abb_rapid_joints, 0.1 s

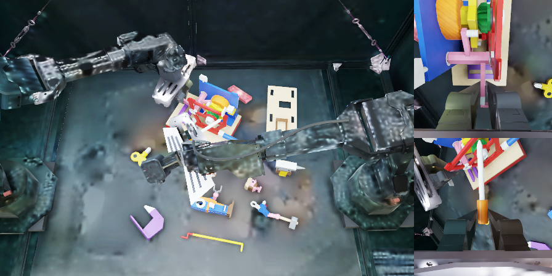R joints 5 18 -8 -36 73 -13, 71 12 189, 55 20 -81, -70 -41 -58, 15. L joints 30 28 -14 -3 72 -121, 238 35 111, -2 -8 -100, -88 47 -2, 6. Camera -313 -21 961, 45 -1 -89, -1 -100 1
T_ROB_R: MoveAbsJ [4.9,18.3,-7.8,-36.2,73.0,-13.1], vmax, fine, tool0;
T_ROB_R: g_MoveTo 15.1;
T_ROB_L: MoveAbsJ [30.4,27.7,-13.5,-3.4,72.0,-121.3], vmax, fine, tool0;
T_ROB_L: g_MoveTo 5.6;

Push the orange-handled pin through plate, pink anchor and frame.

T_ROB_R: MoveAbsJ [5.8,17.3,-2.5,-43.3,64.3,-15.1], vmax, fine, tool0;
T_ROB_R: g_MoveTo 0.0;
T_ROB_L: g_MoveTo 2.7;
